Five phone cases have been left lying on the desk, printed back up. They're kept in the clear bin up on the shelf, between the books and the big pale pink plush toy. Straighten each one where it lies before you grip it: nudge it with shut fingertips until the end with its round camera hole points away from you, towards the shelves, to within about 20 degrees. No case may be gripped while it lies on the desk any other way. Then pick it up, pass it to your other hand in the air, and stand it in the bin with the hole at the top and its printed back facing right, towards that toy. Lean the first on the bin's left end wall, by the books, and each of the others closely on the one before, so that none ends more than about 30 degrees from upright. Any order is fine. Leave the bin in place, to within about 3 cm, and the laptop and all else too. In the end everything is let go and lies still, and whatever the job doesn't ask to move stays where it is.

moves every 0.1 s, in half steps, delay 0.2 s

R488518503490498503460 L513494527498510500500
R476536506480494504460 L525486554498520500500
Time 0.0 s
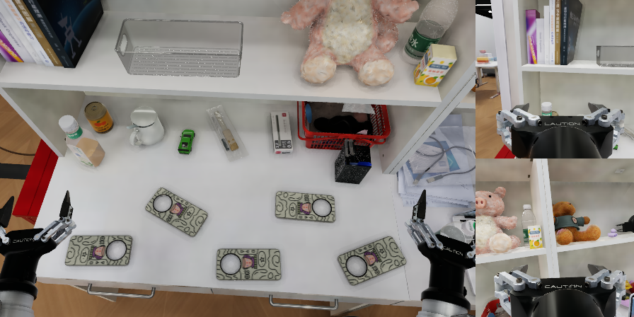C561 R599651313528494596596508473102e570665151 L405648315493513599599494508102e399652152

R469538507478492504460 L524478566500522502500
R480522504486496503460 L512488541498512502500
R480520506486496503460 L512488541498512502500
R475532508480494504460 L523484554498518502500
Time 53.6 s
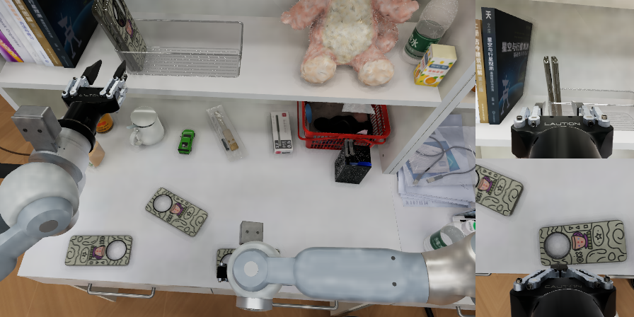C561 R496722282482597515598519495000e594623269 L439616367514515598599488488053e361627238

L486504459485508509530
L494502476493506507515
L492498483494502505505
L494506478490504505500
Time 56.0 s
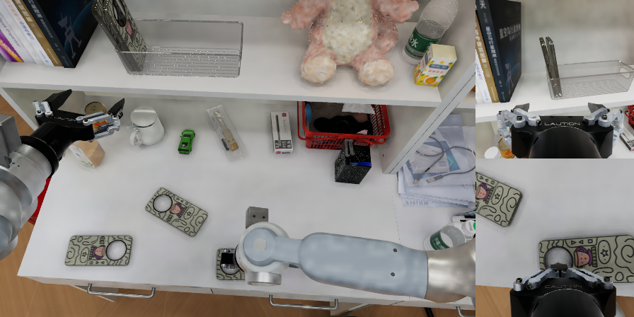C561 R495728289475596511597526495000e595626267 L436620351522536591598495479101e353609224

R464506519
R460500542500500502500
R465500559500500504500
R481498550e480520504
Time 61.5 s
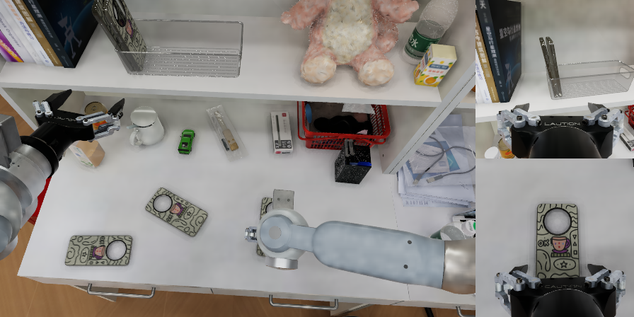C561 R523729307501597525599502490101e598617267 L436620351522536591598495479101e353609224

R498510500500500500467
R500506500500500500467
R500504500500500500476
R500504498500500500490
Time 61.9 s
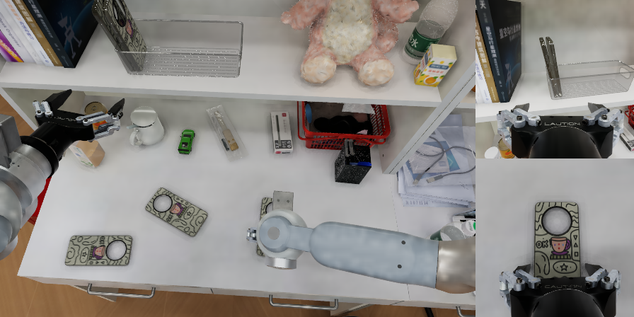C561 R524732308501597525599502489087e597618267 L436620351522536591598495479101e353609224

R500502498500500500489
R500502498500500500489
R498472500
R498442500
R496446504
R485448509507492505490e517486488
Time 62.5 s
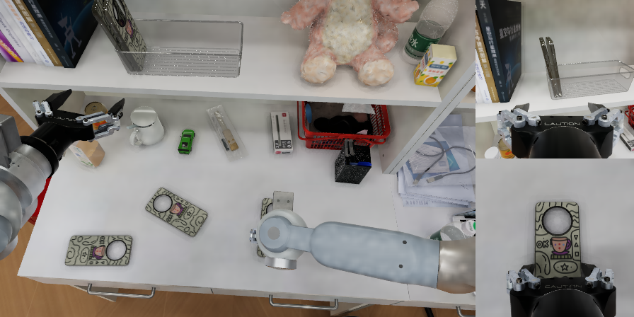C561 R524729307501597524599502489080e598617267 L436620351522536591598495479101e353609224

R475440508511486509490
R473440513511488509490
R465444511513486511490 L513512489495504490460
R457442516517482514490 L528524477490508479460
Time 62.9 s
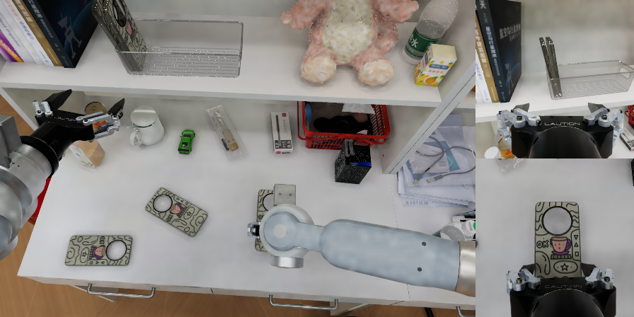C561 R521719309496596529600506495080e601614265 L436620351522536591598495479101e353609224

R465452511513484511490 L522522480492508483460
R467450511513484511490 L522524478493508485470
R457442516517482514490 L528530473488510479482
R467450513513486511490e516502482 L522528478490508483491
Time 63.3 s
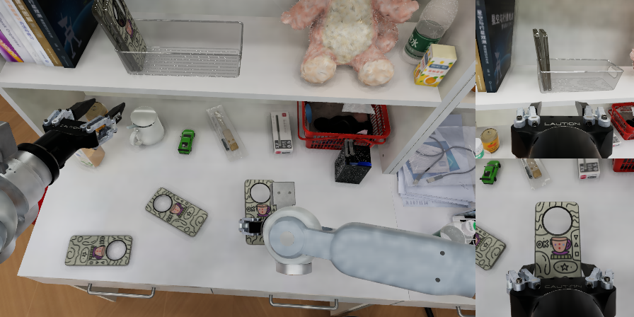C561 R513710312485592537599514507080e604611263 L440624348531537588595482474056e352604220

R467452509513484511490e514506483 L518526480493506485500
R459444514517482514490 L528532473488508479500
R467454509513486511490 L522528476490508483500
R465452511513484511490 L520528478490508483500
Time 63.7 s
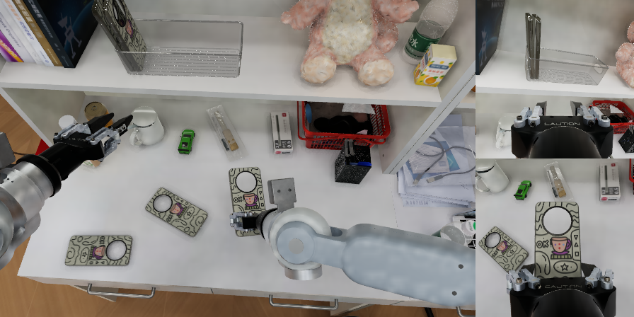C561 R506700316472585544596521521080e607610260 L446629343542538583589467470043e352599216

R459442516517480512490 L526532474488508479500
R469452513513486511490 L518528480491506485500
R467452511513486511490e511506487 L518528480490508483500
R461444514517482512490e511508485 L524528478490508479500
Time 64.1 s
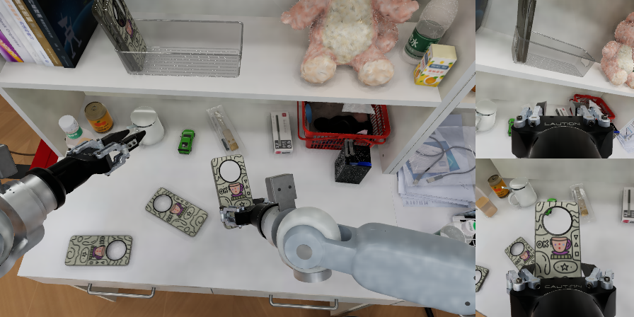C561 R498691319459578548590526535080e610609257 L451634338553536577582453467043e352594213

R469452511513486513490 L514530483491506485500
R469454511513486511490 L518528480490508483500
R461446514517482512490 L522530476490508479500
R469452513513486511490 L518530480490506483500
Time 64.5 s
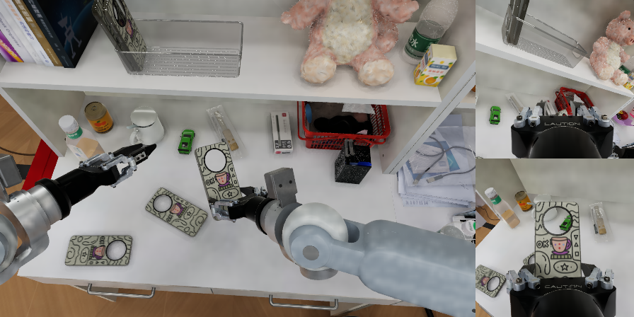C561 R491682322447569550583529547080e611609255 L457638333562533571572440465043e352593213

R473452517513486511490 L520530480490506483500
R468446519515484513490 L524528480490508479500
R474454519513488511490e500510498 L520528480490506483500
R487474513509494505490e500512498 L518522502495502492500
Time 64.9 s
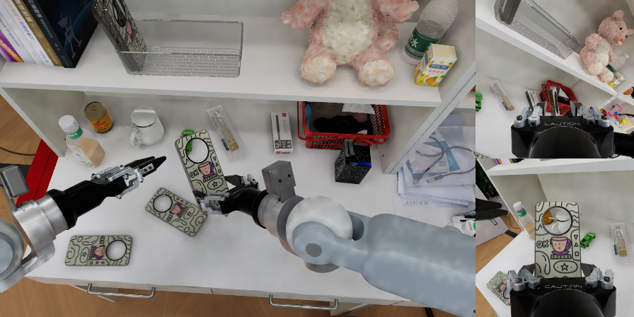C561 R482673324435559549573531560080e612609255 L462643329571528565560429465043e352594214

R498492504 L522516516
L522510520
R502496502 L511502515
L509502513
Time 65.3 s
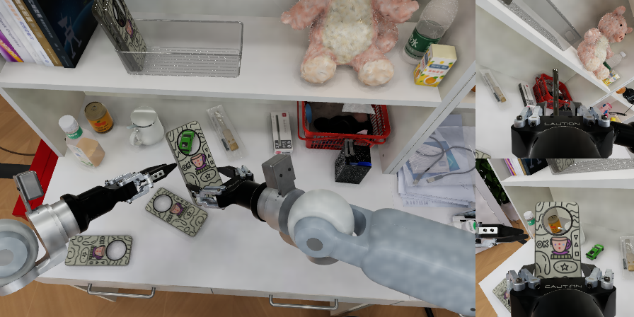C561 R480669326431554549570530565080e612610254 L466647329574526562556424466043e352601217

L509504513
L511502513
L511502513
L509502513
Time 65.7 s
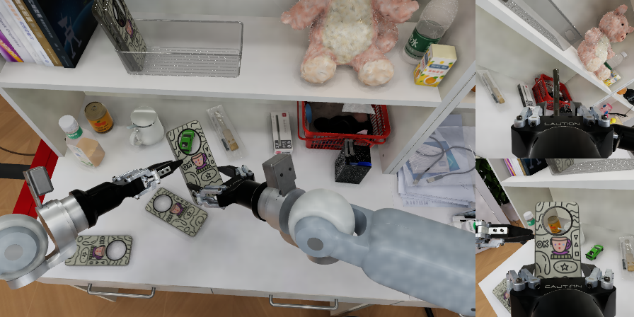C561 R480669326431554549570530565080e612610254 L468648331574526562556424466043e353606220

L509504511
L507502509
L505500506500500500460
L500500504500500500460
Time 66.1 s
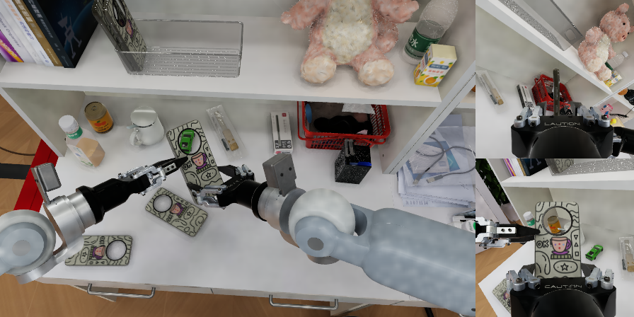C561 R480668327431554549570530565080e612610254 L470649333574526562556424466043e353610222

L498500504500500500469
L500498502500500500489
L502498500500500500491
L502498500500500500491
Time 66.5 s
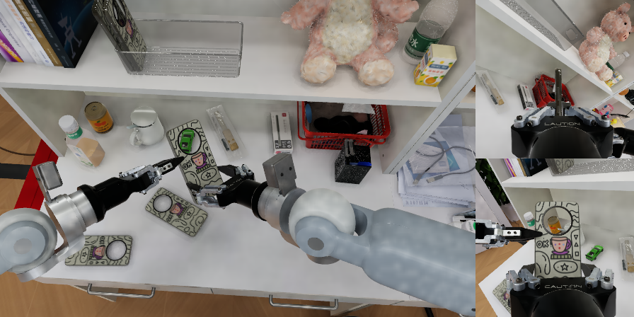C561 R480668327431554549570530565080e612610254 L470649334573526562556424466010e353611222

L502498500500500500491
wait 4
R500502500500500500523
R500502500500500500523
R498500500500500500518
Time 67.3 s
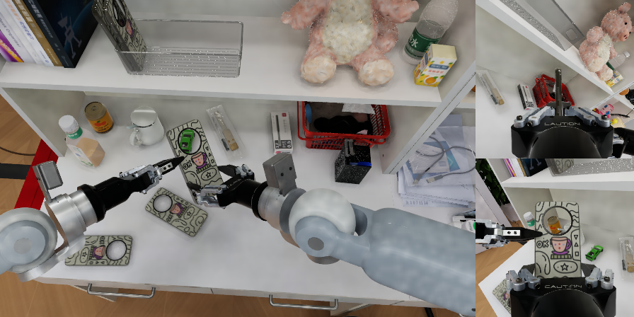C561 R480668327431554549570530565082e612610254 L471649334573527562556424466010e353611222

R498500500500500500506
hold
hold
hold
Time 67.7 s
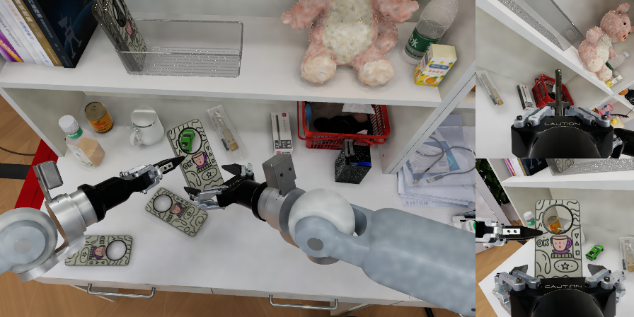C561 R480668326431554549570530565101e613610253 L471649334573526562556424466010e353611222

R521484486
R541466470
R547456466
R542460460498502500460 L489474509507492505490
R546466456494504499460 L478448518515482513490
R535474467496502498460 L485446511515486511490
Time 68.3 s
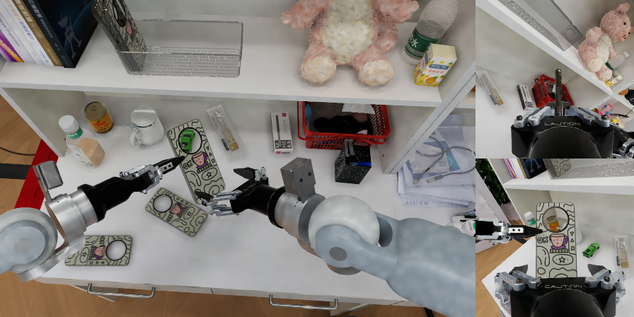C561 R487663321432554549570531564097e618607246 L470649334572527564557425467010e353611222

R499510488492506499460 L492454505513490511491
R470546501486510497460 L483452514513486513491
R456560502482508496460 L483442514515486513491
R458562506482510496468 L485442513515486513491
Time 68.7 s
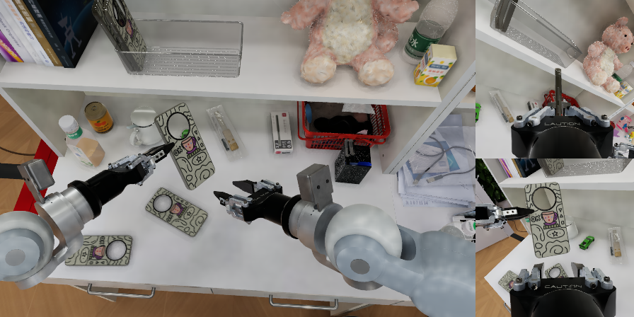C561 R491662316435558548574533559041e620605242 L466639337562526574567433467010e353608221

R461560508482510496482 L485444511515486513491
R460564504480510496500 L487444511515486511491
R477538508490508497500e469528531 L495464507509492505491
R476538506490506497500e469534529 L495462507509492507491
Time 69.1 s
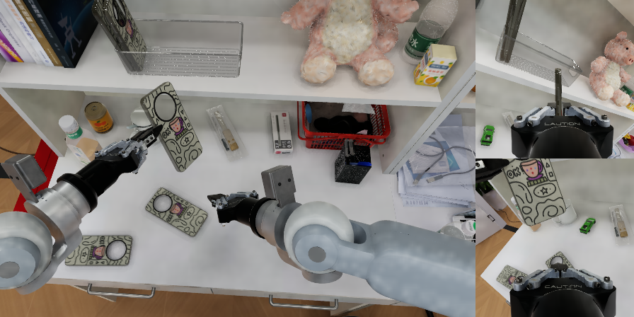C561 R482674315440567544579539548000e611610255 L461629340551524583577444469010e353608222

R467550509484510497500 L483456512511486511491
R457560508482510498500 L487444513515486511491
R476536506490506499500 L495466507511492507491
R478538506488508497500 L495464507509492507491
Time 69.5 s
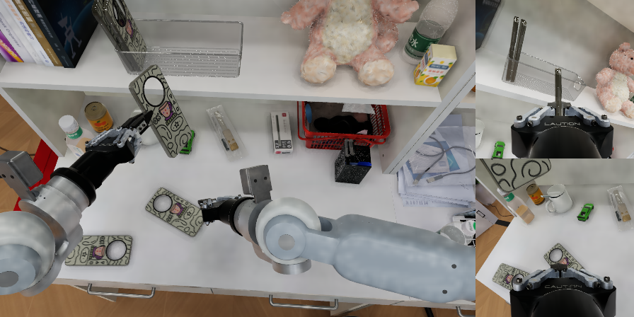C561 R476684316444572541582541539000e603616263 L458621342542521588583451473010e354611225

R471552509484510496500 L485456511511488511491
R459560508482510496500 L485442513515486511491
R479540508490508497500e465530515 L493464507509492507491e512532523
R477538508490508497500e463534513 L495464507509492507491e514534525
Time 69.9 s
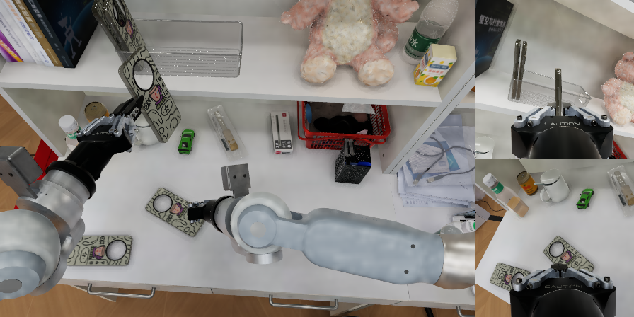C561 R470693316448578536585543530000e594620270 L455613345533517593588460476010e356616230

R469550507484510497500 L483456512513486511491
R457558508482510498500 L485446511515486511491
R479538510490508497500 L493472507509492505491
R479538510490508497500 L493470511509492507491
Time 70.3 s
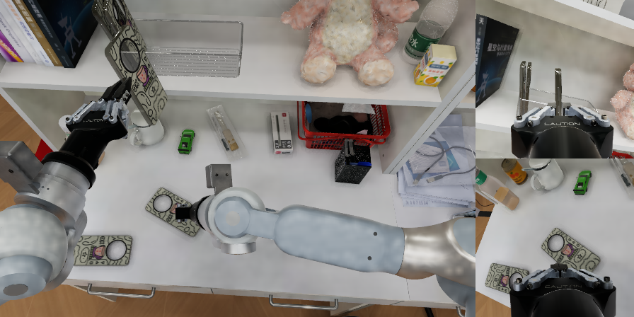C561 R463702316452582531588544521000e584626274 L452604347523511597593468482010e359622236

R471552509484510496500 L484460518511486511491
R461562508482512496500 L482450524513484513491
R479540508490508497500e460532502 L489472515507492507491
R479542508488508497500e458534500 L491478531505494506491
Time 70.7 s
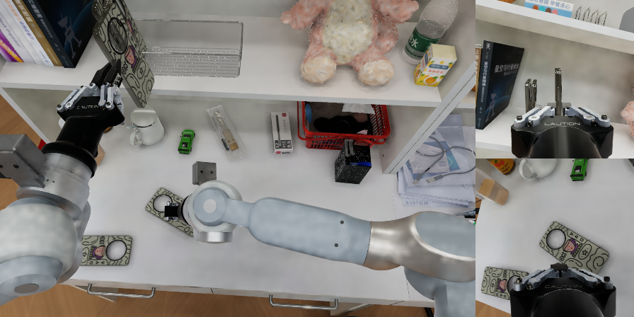C561 R457710317456586525590543511000e574631277 L450596349514505599596476487010e363625243

R467550509484510497500 L483472552507490507491e527520536
R459560508482512496500 L478470562509488507491e532524541
R479538508490508497500 L484484540504492504491
R497514506 L490496545
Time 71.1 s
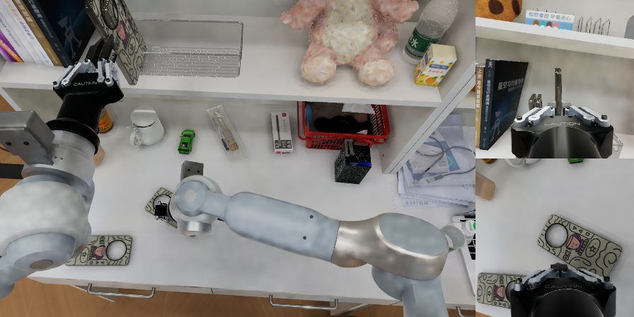C561 R450720317459589519591542501000e564636278 L447590356508500600598482492010e367628250

R504502504 L494500561
L487504576
L490504547
L490506547
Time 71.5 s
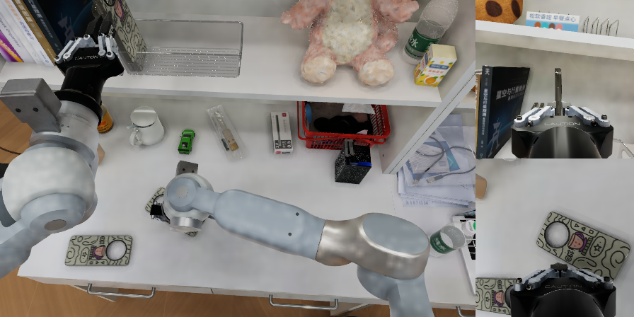C561 R448723318460590517591541498000e560638278 L446588367507499600598483493010e371629255

L496502561
L491504559
L492518547
L498530542
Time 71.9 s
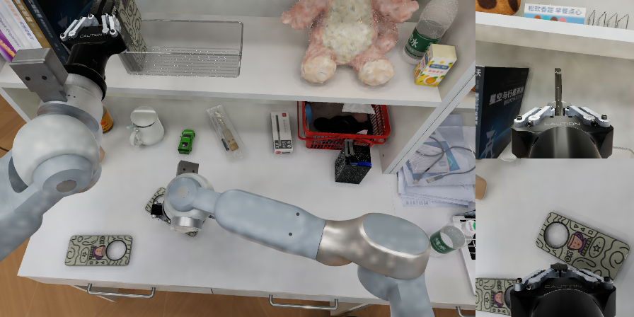C561 R449723318460590517591541497000e560638278 L445589378506499600598483494010e374630259

L496556526e509528493
L497570510e502534482
L498576502
L498574502
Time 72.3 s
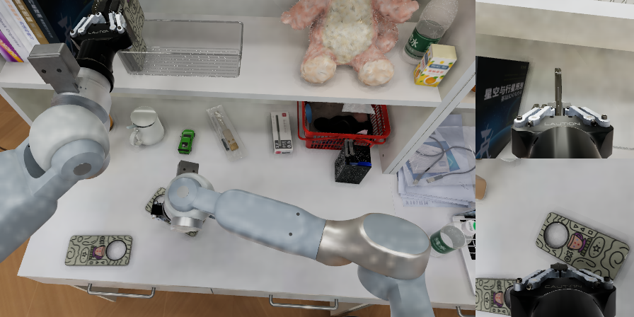C561 R449723318460590517591541497000e560638278 L445596384506499600598483494010e376633260

L496556500
L496544500
L496538500
L494538501
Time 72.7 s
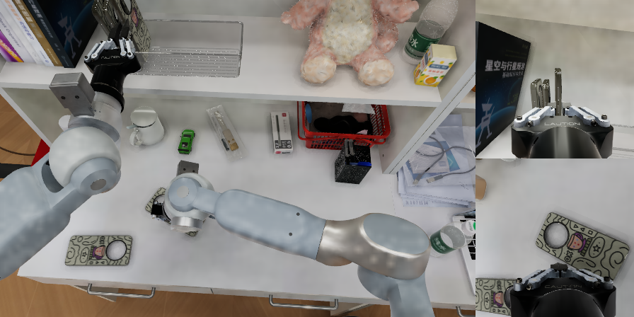C561 R449723318460590517591541497000e560638278 L445608384506499600598483494010e375637256

L490520501
L492502501502498502514
L498500502502498500508
L500504478500500500506
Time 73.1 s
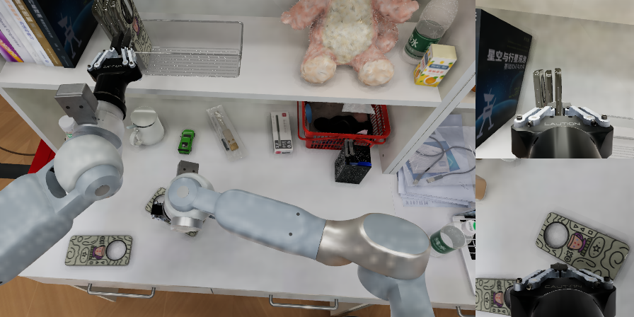C561 R449723318460590517591541497000e560638278 L444613384506499600598483494011e374638254

L498504454
L496504436492504503500e472494458
L496506432486508505500e466484453
L490504431483512510540
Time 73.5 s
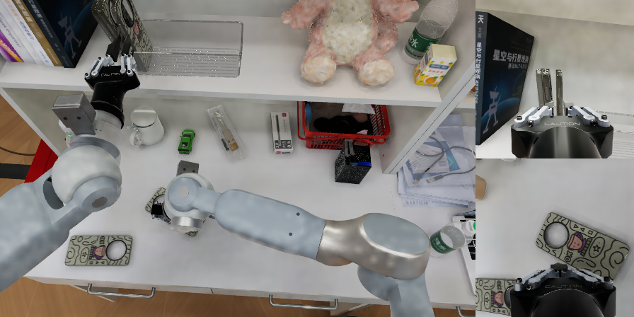C561 R449723318460590517591541497000e560638278 L443614379506501600598484494018e371637250

L485510429477514512540
L490500459487508507540
L493498465491506507540
L494512458483508508540
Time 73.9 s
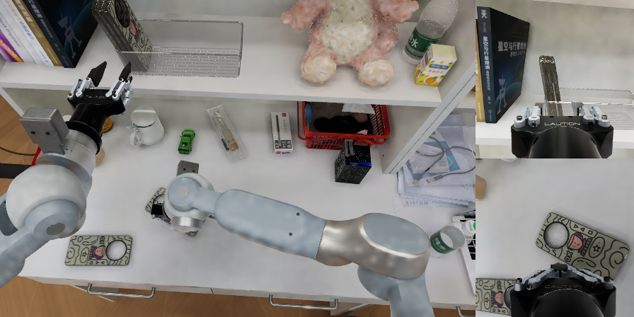C561 R449723318460590517591541497000e560638278 L441617366514515598599488488053e363629240

L490502459487508509530
L494496476494506505515
L494500480494504505505
L494506478490504505500
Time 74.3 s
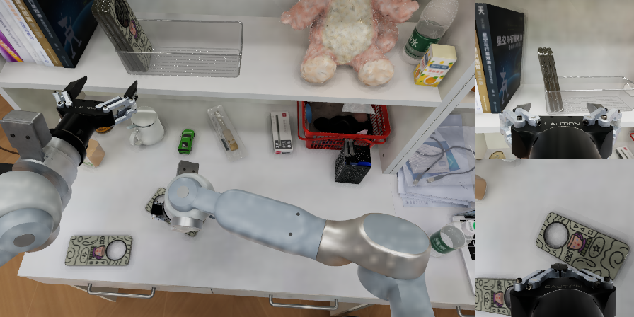C561 R449723318460590517591541497000e560638278 L440619359518525595598491484098e358622234

L496500478492504505500
L495496484496504504500
L497500486496504502500
L495502486494502503500
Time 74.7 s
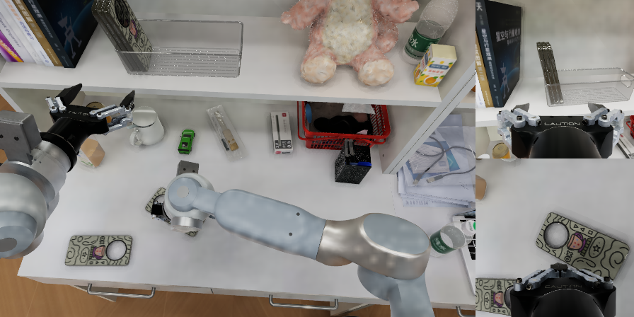C561 R449723318460590517591541497000e560638278 L440620355520531593598493481101e356618231

L497502484494502505500
L495498486496502504500e493472487
L497498492e495478490
hold
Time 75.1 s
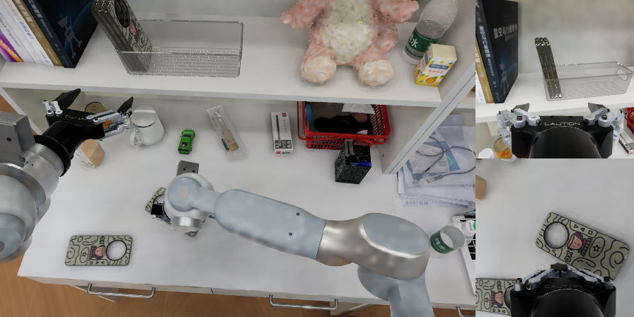C561 R449723318460590517591541497000e560638278 L439621352521535591598494479101e355615229

hold
hold
hold
R499506530496500498500
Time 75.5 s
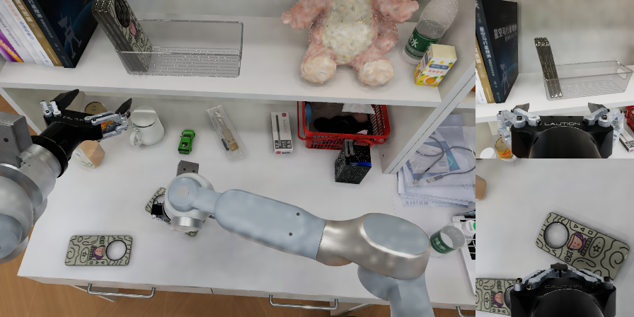C561 R449723318460590517591541497000e559638278 L439620351522536591598495479101e355612228

R499514558494500497500
R499508558
R498516546498502498500
R492524541496500498500
R491530531
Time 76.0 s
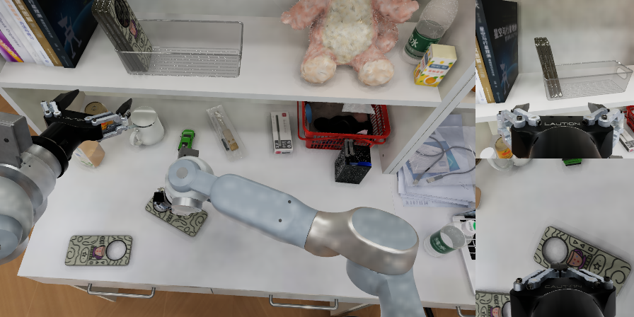C561 R449725326462591514592539497000e554637280 L439620351521536591598495479101e355612228

R489532515
R509524505
R526510504
R555502511499500492500
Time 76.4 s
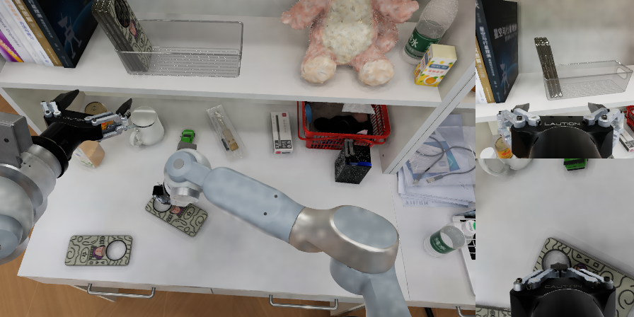C561 R447730331462591513592539496000e549637280 L439620351521536591598495479101e355612228

R567500512501500488500
R543498508501500492500
R546500502501500488500
R562500500500500480500
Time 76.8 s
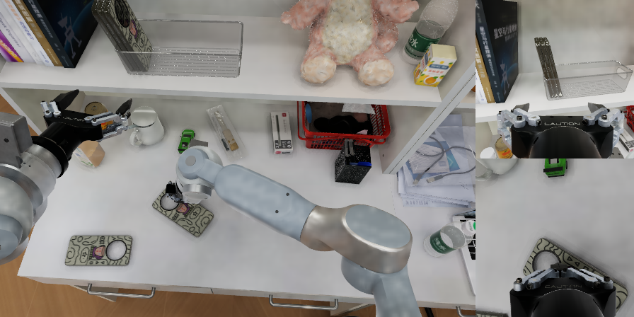C561 R457731333466593513594535496000e553636280 L439620351521536591598495479101e355612228

R547500504501502486500
R545498506503502484500
R563500504502500476500
R543498506501500484500
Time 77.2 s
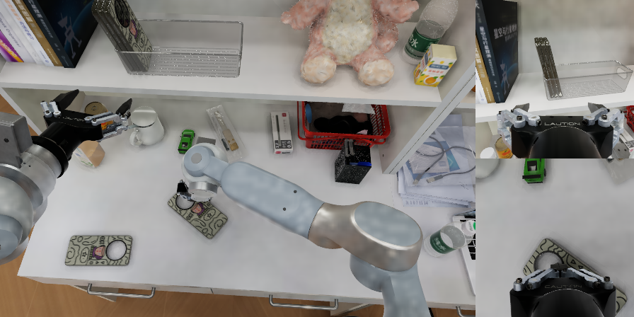C561 R467731334476596514597525495000e556634281 L439620351521536591598495479101e355612228

R545500512503502486500
R562500518504502480500
R546500516503502486500
R540500524505502487500
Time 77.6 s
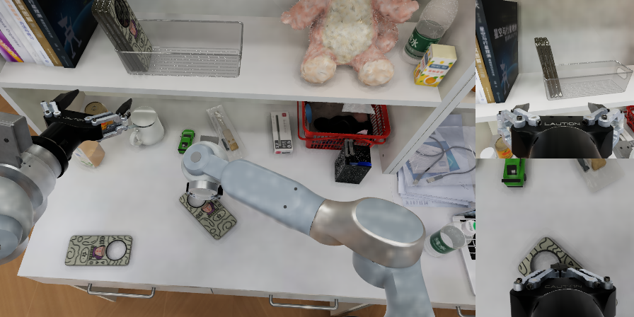C561 R478731335489598515599512495000e556631282 L439620351521536591598495479101e355612228

R555500535506502483500
R541500526505500487500
R539498529507500487500
R550500538509502485500
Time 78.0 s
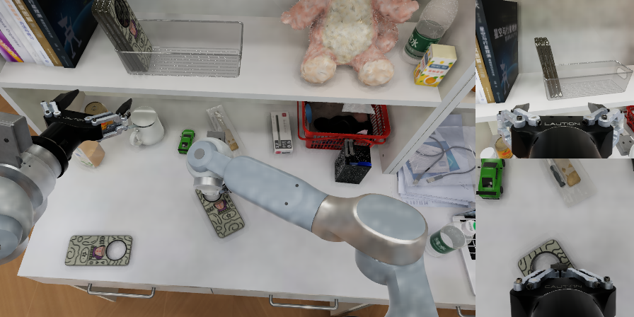C561 R488731341499598518600502494000e556630282 L439620351521536591598495479101e355612228

R537498529505502489500
R542498524503502488500
R555498529505500486500e499480506
R542498522505500489500e501480506
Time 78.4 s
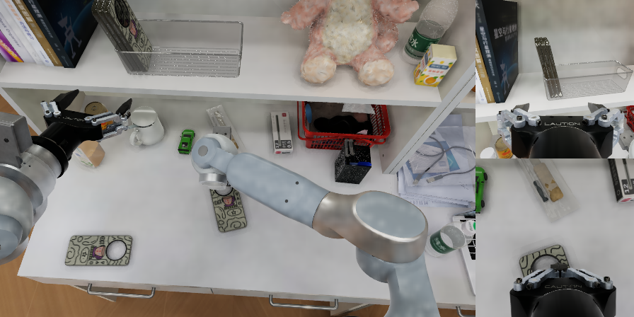C561 R495731346506597522600496493000e556628283 L439620351521536591598495479101e355612228

R539498512503502494500
R543500510503502494500
R518478496
R478456480
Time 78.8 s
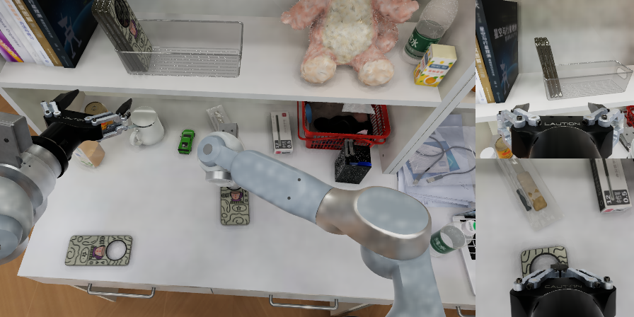C561 R505731350513596525599489492000e557625284 L439620351521536591598495479101e355612228

R464460453505496508540
R476476436509496511540
R494490430509496511540
R489494449505496508540
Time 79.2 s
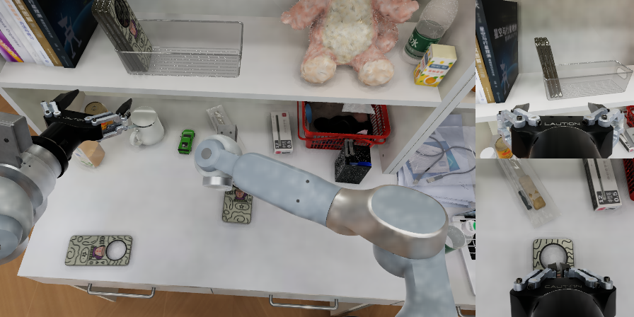C561 R503725345512595528599490491018e562623283 L439620351521536591598495479101e355612228

R490496457503496506540e528488493
R492494461505498506540e526486496
R496494462505498506534
R495496470504498504521
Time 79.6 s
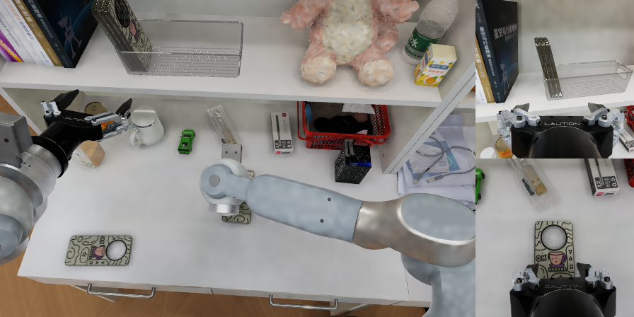C561 R501724335506594532600496493074e572623281 L439620351521536591598495479101e355612228

R496496476504498504509
R496500478
R498500480
R498500482502498502500e506484501
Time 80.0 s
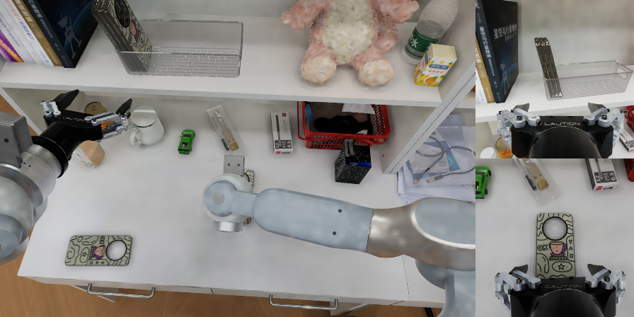C561 R501722330503594535600500494101e576622279 L439620351521536591598495479101e355612228

R500500482e510482501
R503498484502500502500
R499498490
R502500496
